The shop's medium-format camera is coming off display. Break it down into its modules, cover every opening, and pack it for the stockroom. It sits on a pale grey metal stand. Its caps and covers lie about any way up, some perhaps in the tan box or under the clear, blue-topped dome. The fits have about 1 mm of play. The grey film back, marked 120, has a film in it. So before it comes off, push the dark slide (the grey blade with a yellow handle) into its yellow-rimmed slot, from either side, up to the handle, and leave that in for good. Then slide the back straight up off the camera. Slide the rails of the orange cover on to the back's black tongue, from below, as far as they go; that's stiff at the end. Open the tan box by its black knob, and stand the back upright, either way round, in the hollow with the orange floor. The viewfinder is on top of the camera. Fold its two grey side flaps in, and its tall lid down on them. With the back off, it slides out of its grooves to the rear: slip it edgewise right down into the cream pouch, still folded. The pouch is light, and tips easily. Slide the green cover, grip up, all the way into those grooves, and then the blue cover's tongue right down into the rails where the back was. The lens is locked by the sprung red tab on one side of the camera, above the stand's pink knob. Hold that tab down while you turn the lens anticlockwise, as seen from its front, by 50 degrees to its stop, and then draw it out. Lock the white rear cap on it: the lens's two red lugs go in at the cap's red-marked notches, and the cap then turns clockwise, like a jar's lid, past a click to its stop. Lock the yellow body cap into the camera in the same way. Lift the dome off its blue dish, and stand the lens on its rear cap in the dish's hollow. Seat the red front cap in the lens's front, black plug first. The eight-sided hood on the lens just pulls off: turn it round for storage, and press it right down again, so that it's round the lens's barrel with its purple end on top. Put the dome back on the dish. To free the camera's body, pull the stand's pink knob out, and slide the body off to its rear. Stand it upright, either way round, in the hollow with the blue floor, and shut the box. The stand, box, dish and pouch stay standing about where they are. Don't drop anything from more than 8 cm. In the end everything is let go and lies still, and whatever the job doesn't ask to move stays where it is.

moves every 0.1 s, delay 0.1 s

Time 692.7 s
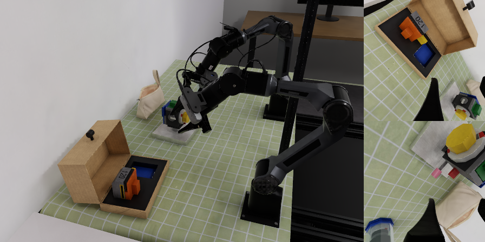C531 R506652547456588515411459479062 L497624451428567519461439568053

R517518502484521492500
R517518501484521492500
R516517500485521492500
R515516499485522492500
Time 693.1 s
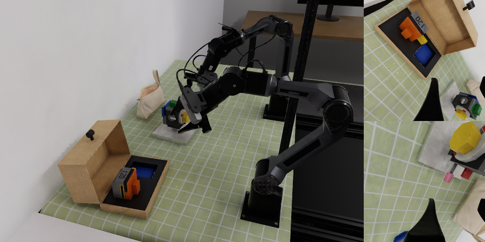C531 R510656549463592510407463503061 L497624451428567519461439568053

R515515498485522492495
R515515498485522492495
R515515498485522491500
R514514497486522491500
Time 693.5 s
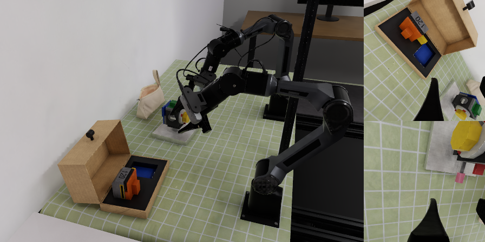C531 R514661550472596502410473533057 L497624451428567519461439568053

R513513496486522491500
R513513496486522491500
R513514496486522491500
R512514496486522490500
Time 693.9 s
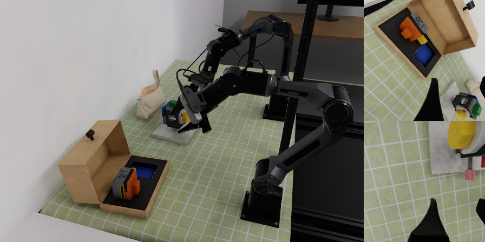C531 R518664550478597494419485557057 L497624451428567519461439568053

R511512495487523490495
R510511494487523491495
R510512494487523490500
R510513494487522489500
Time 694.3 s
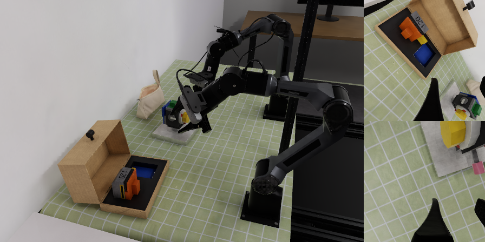C531 R521666550482597486433498574052 L497624451428567519461439568053

R508512494487522490500
R507512494487522489500
R507512494487522489500
R506512495487523488500
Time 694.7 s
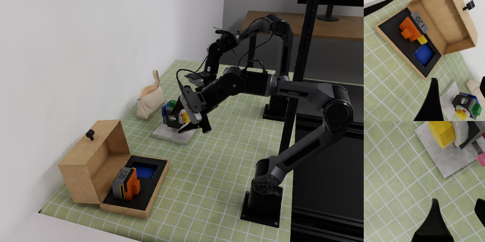C531 R524669548486596475455516588052 L497624451428567519461439568053

R506511495487523488495
R505511494487522488495
R505511494487522488500
R504510494488522488500
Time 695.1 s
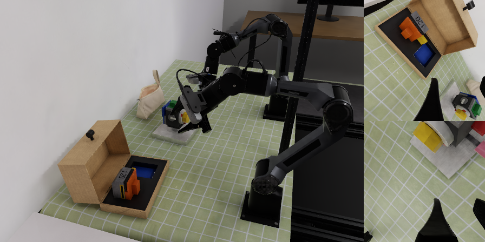C531 R526670547488593466480531593048 L497624451428567519461439568053

R503510495488522488500
R502509495488522488500
R501509496487522487500
R500509496487522487500
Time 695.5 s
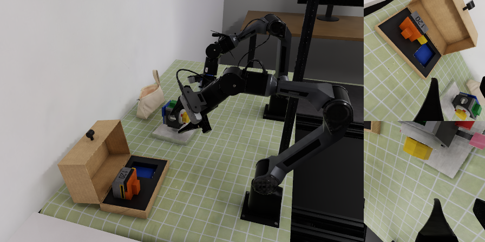C531 R527671545488590458503542591048 L497624451428567519461439568053

R500508496487522487494
R501508496487522487494
R500507496487522487500
R499507497487522487500
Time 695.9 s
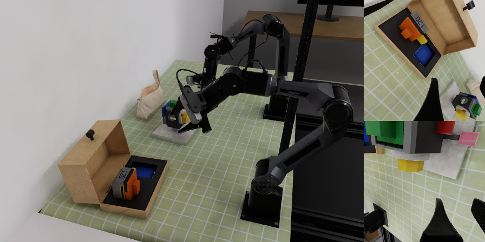C531 R527672544486585449531553579042 L497624451428567519461439568053

R497507498487522487500
R497507498487522487500
R496507499487521487500
R496507499487521486500
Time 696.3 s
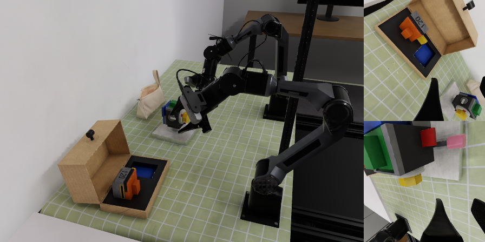C531 R525672543482580442554557562042 L497624451428567519461439568053

R495507500487521486500
R495507500486521486500
R494507501486521486500
R494507502486521486500
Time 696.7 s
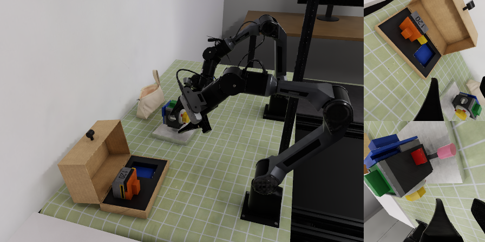C531 R523672542476574437572557540042 L497624451428567519461439568053

R494507503486521486500
R493507503486521486500
R492507504486521486500
R492507504485521486500
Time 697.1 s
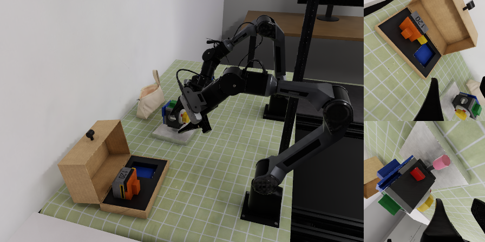C531 R520671543471569434584552517042 L497624451428567519461439568053

R492508506485521486500
R491508506485521486500
R490509507485520486500
R490510507485519487500
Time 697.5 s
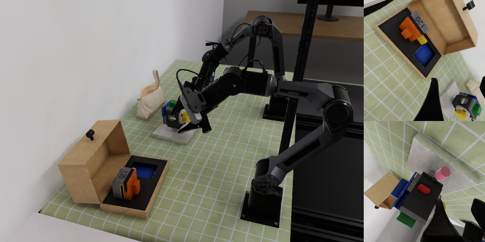C531 R515671544463563432591541488042 L497624451428567519461439568053

R494509505489514490500
R496510503491510492500
R497510502493508493500
R497511502493507493500
